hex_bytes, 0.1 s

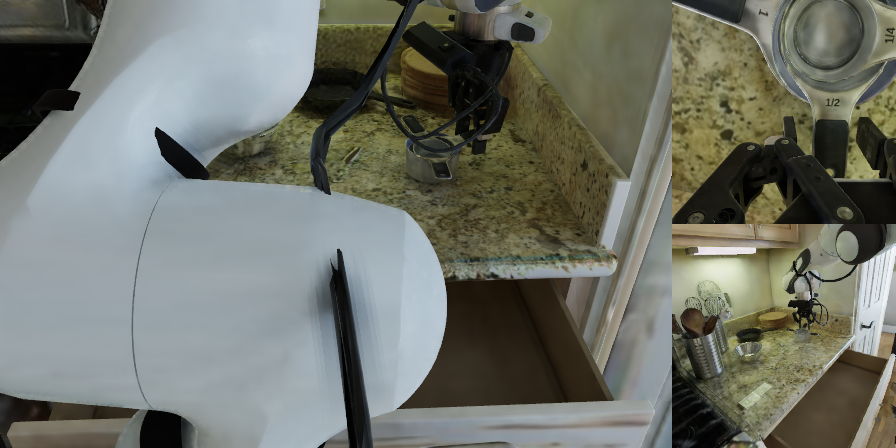R 209 476 920, -1 100 -2, -33 2 94, 50. Camera 522, 0 57 82, 100 0 0

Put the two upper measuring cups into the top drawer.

8008008008008008009DF
